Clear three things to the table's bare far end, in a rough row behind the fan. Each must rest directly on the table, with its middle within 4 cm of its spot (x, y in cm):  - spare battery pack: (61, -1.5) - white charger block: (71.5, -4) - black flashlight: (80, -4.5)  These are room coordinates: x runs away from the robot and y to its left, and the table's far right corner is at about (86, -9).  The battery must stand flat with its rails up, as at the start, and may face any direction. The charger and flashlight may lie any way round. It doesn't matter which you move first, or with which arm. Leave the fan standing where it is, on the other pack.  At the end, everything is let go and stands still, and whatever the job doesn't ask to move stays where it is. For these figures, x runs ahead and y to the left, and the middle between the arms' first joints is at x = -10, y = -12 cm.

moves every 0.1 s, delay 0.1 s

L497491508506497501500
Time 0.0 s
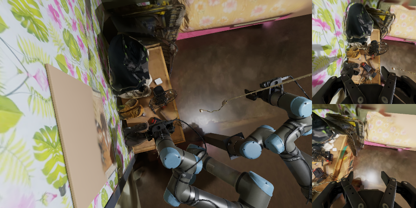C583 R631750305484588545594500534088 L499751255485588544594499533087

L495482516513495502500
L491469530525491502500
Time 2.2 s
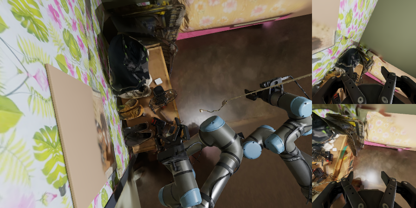C583 R631750305484588545594500534088 L509696259472546585577458548087

L498503500459471493500
L499504500460471492500
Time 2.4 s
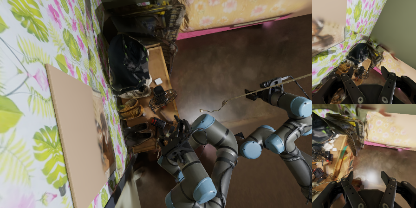C583 R631750305484588545594500534088 L509696259463562569568468566087

L499506500462470491500
L498507501463470490500
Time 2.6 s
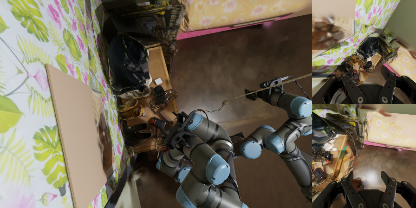C583 R631750305484588545594500534088 L509697259455582536549489587087

L500509501466470490500
L501510502467470490500
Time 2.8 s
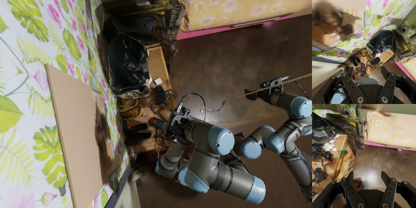C583 R631750305484588545594500534088 L509699260456590508531507595087

L502512501469471489491
L502513502470471489491
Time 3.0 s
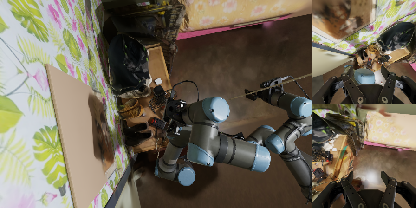C583 R631750305484588545594500534088 L509701260463591481514526596087

L503517503473472489482
L504519504475472490491
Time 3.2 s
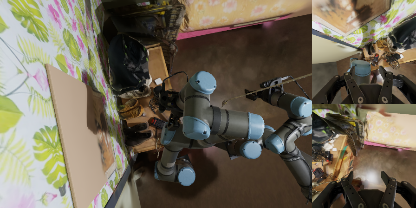C583 R631750305484588545594500534088 L509703261471589464503538592079

L504520503480476492483
L504520500484480494491
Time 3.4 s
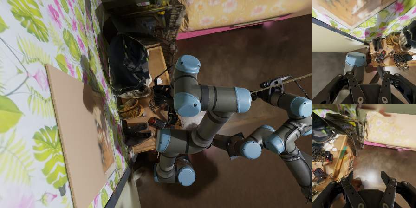C583 R631750305484588545594500534088 L510708262487582443488555582069

L504525501487480495483
L505532501486478495490
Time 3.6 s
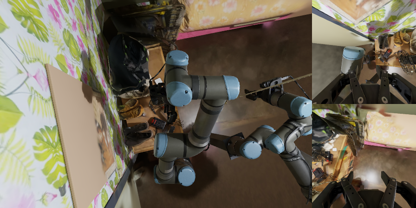C583 R631750305484588545594500534088 L511712262497577436481562576060

L505540500488476498483
L505542500491476501491
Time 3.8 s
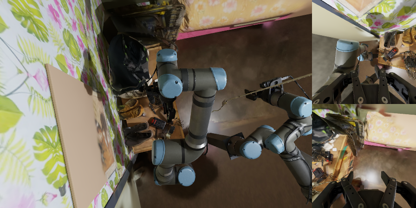C583 R631750305484588545594500534088 L512717262506572431473568569052

L504545500495477505483
L503545500498479507491
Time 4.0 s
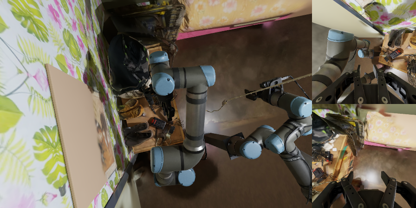C583 R631750305484588545594500534088 L513727262517568429460571558043

L503537500500484508492
L502528501501488507500
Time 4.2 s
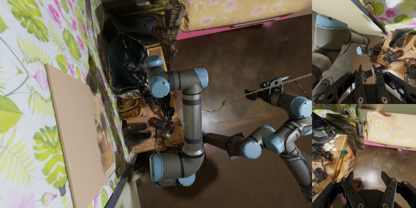C583 R631750305484588545594500534088 L513733262521569431452569554035

L501514500501494504500
L500505500501498502500
